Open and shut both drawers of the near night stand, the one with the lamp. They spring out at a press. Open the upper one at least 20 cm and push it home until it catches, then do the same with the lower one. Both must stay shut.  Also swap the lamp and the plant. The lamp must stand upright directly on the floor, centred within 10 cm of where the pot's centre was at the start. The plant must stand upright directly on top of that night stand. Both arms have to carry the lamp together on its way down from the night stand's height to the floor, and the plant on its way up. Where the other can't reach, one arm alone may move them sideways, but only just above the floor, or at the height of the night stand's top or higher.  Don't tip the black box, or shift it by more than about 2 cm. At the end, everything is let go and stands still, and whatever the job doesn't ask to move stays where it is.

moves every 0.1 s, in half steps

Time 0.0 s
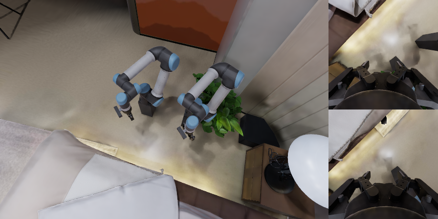C565 R429815383501600499447501585085 L545818343501600502450498586085

L510502495496494500460
L518506493494488498460
L543514482484470499460
L569524474476454497490
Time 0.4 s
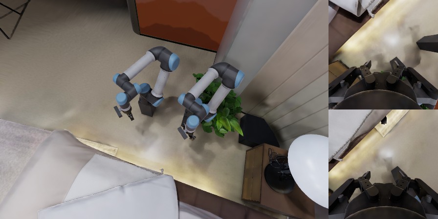C565 R429815383501600499447501585085 L547818342501600499445501584065

L598534463466434496460
L620542456458420494460
L636546449452410493460
L645548446450404493460
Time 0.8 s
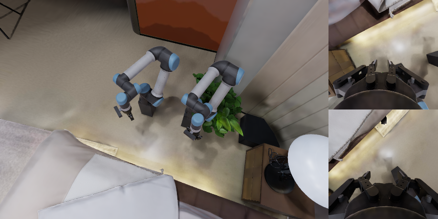C565 R429815383501600499447501585085 L560822337505599484423514562028

L649550444448400493465
L653550446446400493479
L653550446446400495493
L655550446446400493495
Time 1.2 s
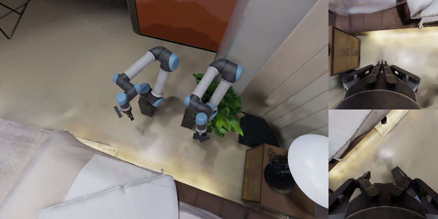C565 R429815383501600499447501585085 L577828330518593467406526522001

L655550448446400495500
L655550448446398493500
L656552450446398493500
L656552450446398493499
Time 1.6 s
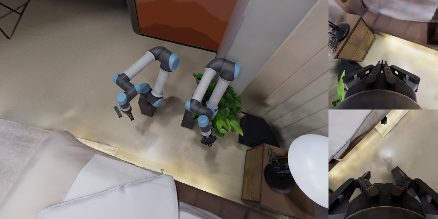C565 R429815383501600499447501585085 L595833323536583458407528475001

L656552452446398493499
L654552452446400493499
L654552454446400493499
L654552454448400493499
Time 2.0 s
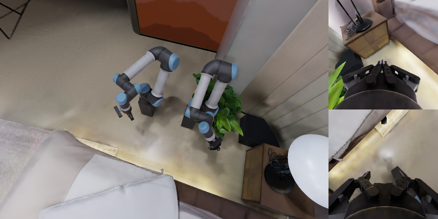C565 R429815383501600499447501585085 L613839316556573460427520434001

L646550458450406493499
L636546461454412494499
L610538468462428494499
L585530476470444496499
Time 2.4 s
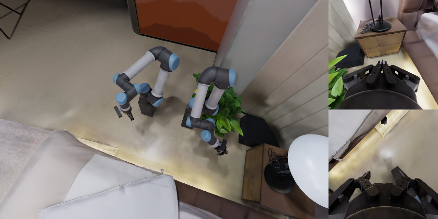C565 R429815383501600499447501585085 L629844311571564470457506410001

L557520485482464497499
L534512492488478499499
L520508497494488498499
L510504499498494500499
